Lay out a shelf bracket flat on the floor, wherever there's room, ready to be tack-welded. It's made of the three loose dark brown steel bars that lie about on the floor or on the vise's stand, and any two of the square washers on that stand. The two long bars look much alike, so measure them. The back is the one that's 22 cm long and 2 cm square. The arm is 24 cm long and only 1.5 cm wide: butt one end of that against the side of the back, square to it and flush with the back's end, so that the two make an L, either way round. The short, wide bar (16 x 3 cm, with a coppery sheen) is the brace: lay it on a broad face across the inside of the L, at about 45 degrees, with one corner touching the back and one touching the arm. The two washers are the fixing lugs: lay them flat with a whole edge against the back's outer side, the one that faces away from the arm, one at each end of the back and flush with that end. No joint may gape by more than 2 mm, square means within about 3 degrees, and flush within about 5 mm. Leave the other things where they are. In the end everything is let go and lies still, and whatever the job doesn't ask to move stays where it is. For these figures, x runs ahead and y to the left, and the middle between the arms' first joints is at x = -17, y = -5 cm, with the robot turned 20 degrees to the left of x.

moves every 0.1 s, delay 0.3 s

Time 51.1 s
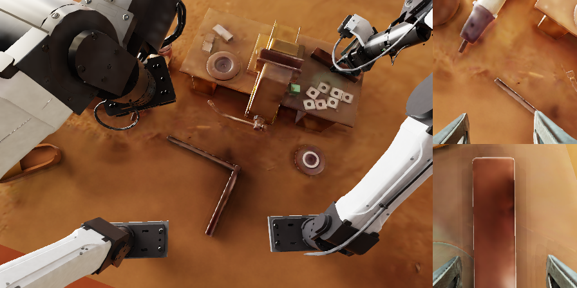C573 R592632356466590527559498581065 L469590302487592538595501530049

R495508498
R497505499
R499503499
hold
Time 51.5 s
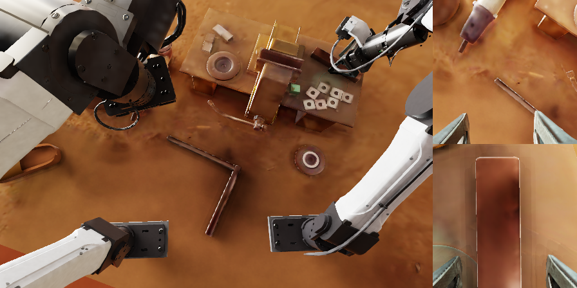C573 R591633355466590525559500581065 L469590302487592538595501530049

hold
hold
hold
R501499500501499500460
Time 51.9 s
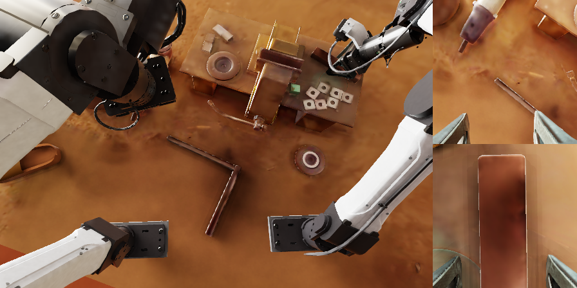C573 R591635355466591524560501580065 L469590302487592538595501530049

R501499500501499500460
R500499500501499500460
R500499500501499500470
R500499500501499500471
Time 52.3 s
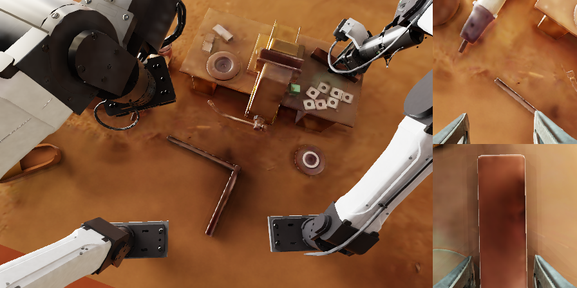C573 R591635355466591525560501580038 L469590302487592538595501530049

R500499500501500500471
R501492502502500500490
R502484504503500499490
R499476493502500500490
R495467482501500500490
R492461471501500500490
R492456469503501499490
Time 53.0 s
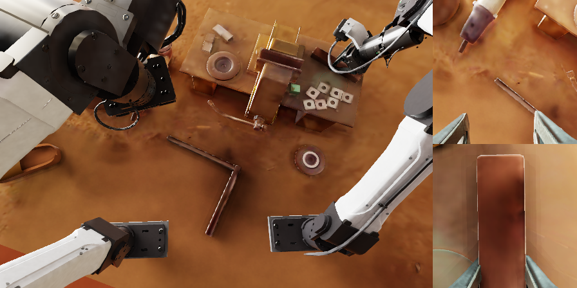C573 R591635355466591525560501580030 L469590302487592538595501530049

R493451470505501499490
R497457482506501498490
R497460482507501498490
R496464475506502498490
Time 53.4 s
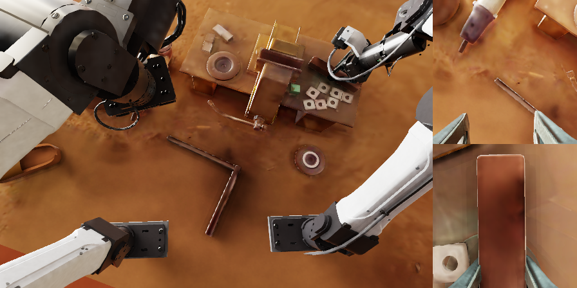C573 R586631344464591519560507580030 L469590302487592538595501530049

R495462469506502498490
R495459469508502498490
R494461469509502498490
R493465469508502498490
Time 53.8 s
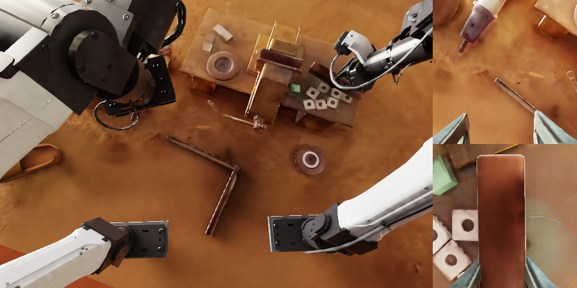C573 R583625334464591518560508580030 L469590302487592538595501530049

R492468469508503498490
R491470468508503498490
R490472467507503498490
R489474468507503499490
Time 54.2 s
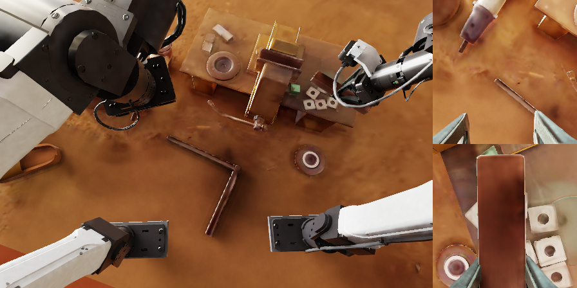C573 R580618321465591521562506579030 L469590302487592538595501530049

R488477466506504499490
R487479465505504499490
R484481466505505500490
R482483467505505500490
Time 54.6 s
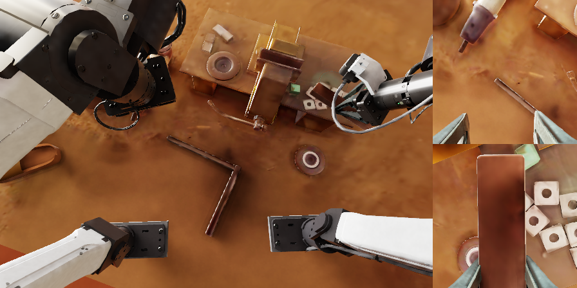C573 R576614310467591524563502578030 L469590302487592538595501530049

R481485467504506500490
R477488468504505500490
R474491470504504500490
R471493471503503501490
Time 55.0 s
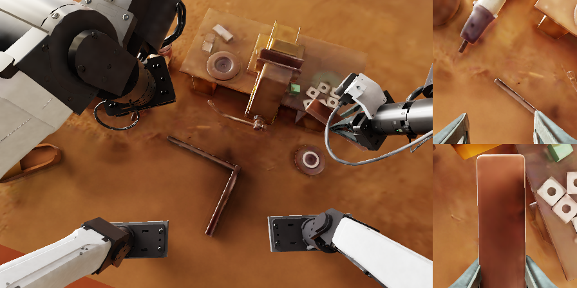C573 R571611297468591527564500577030 L469590302487592538595501530049

R481493482502504501490
R479495485502503502490
R474498483501503502490
R470499480501502502490
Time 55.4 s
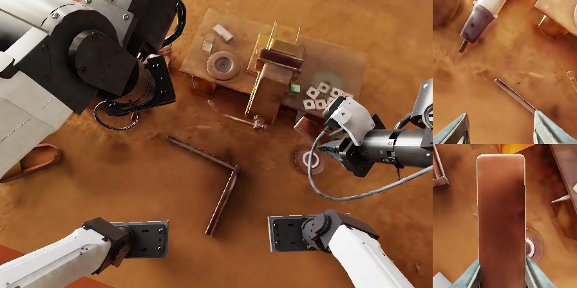C573 R561610284469590530566498576030 L469590302487592538595501530049

R470500483499506502490
R470503486497509503490
R472505491496512502490
R475504496497514502490
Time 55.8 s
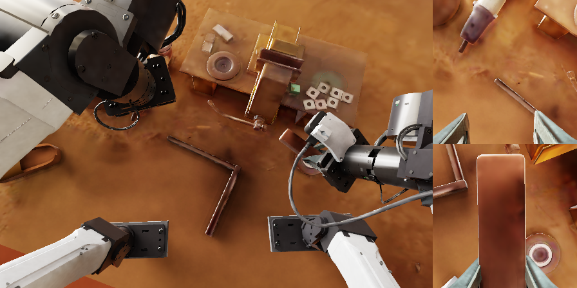C573 R552612277468590529563497578030 L469590302487592538595501530049

R475505499497516501490
R475507501497517500490
R473510503498518499490
R472513505497519497490
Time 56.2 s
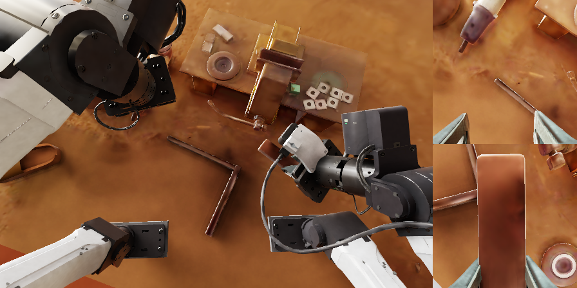C573 R541615273467591526563500578030 L469590302487592538595501530049

R472516505498519497490
R471516506500519497490
R476512506501518497490
R475511505503518498490
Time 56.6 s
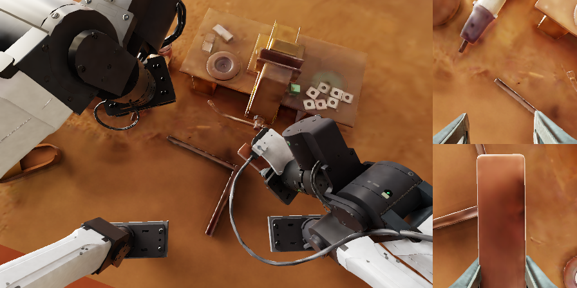C573 R529621272470592524567502574030 L469590302487592538595501530049

R471510506505518500490
R468509505506518501490
R467509503506520503490
R463506503508521505490
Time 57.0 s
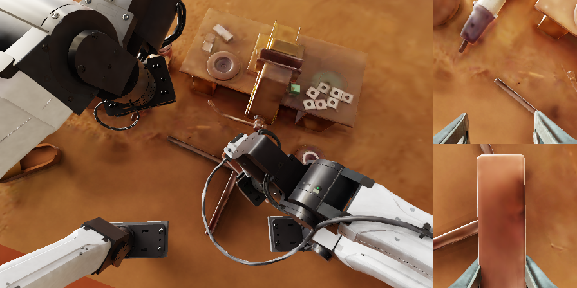C573 R519629270478595524573500568030 L469590302487592538595501530049

R460503504509521507490
R458501503508521508490
R456496505509520509490
R459493505508518509490
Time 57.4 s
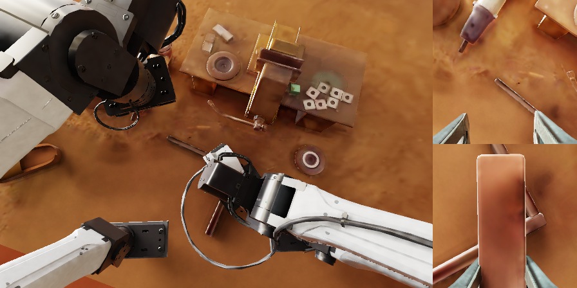C573 R510638266483595528580497560030 L469590302487592538595501530049

R464492506508516509490
R472488509507512509490
R474487508507510509490
R474487508507509508490
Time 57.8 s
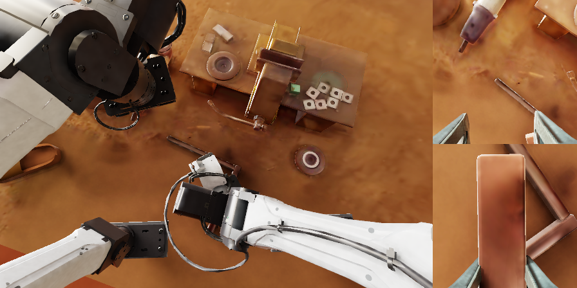C573 R501643263486594532587496549030 L469590302487592538595501530049

R472488506507508508490
R473488507507507507490
R475487507506507507490
R475487508506507507490
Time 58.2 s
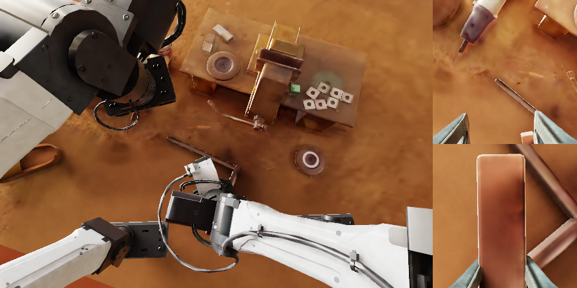C573 R498645262486593534590497543030 L469590302487592538595501530049

R475487507506506508490
R476487507506506507490
R478486508506505507490
R480485509506504507490
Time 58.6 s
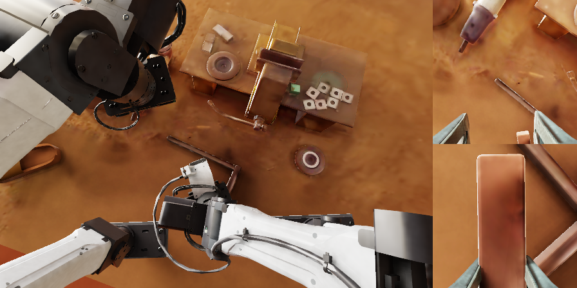C573 R495646260487593535592498539030 L469590302487592538595501530049

R482484510506504506490
R483484510506503506490
R483484509506503506490
R483485509506503505490
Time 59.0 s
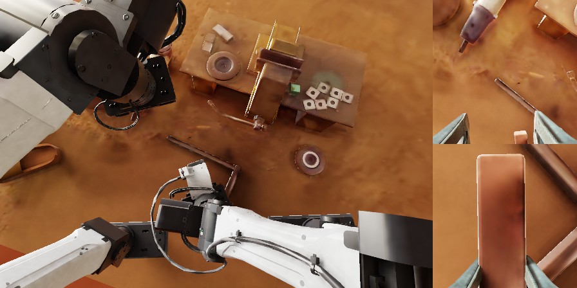C573 R494646260487592536593499537030 L469590302487592538595501530049

R486487508505502505490
R492491506504502503490
R498496503
R498497501
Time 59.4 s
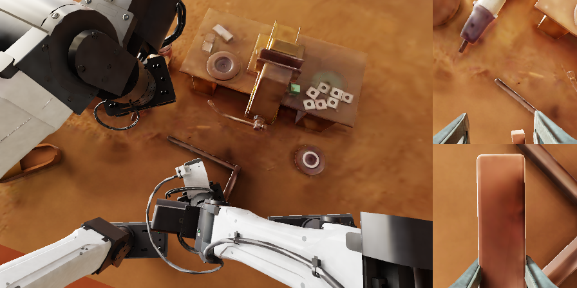C573 R491644261484591539593501536030 L469590302487592538595501530049

R498498500
R499498500
hold
hold
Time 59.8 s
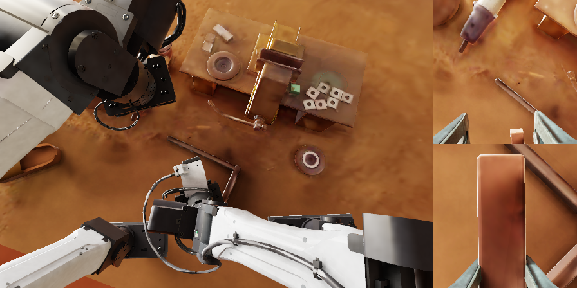C573 R490643262483589542594501535030 L469590302487592538595501530049

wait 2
R494486501500499503490
R488473503500500506490
R496486507499501502490
R508507511498502496490
R519522510497501490490
R517537509497499491490
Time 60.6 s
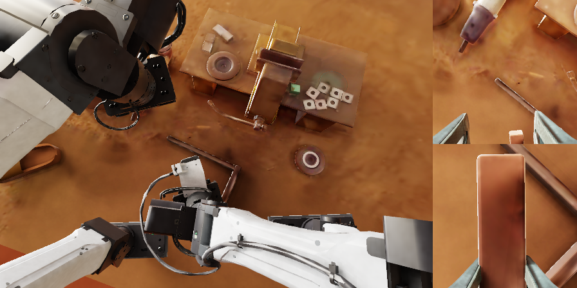C573 R489640262483589542594502535030 L469590302487592538595501530049

R511545505497497493490
R511546502496496493490
R516544500496496492490
R514539499496497494490
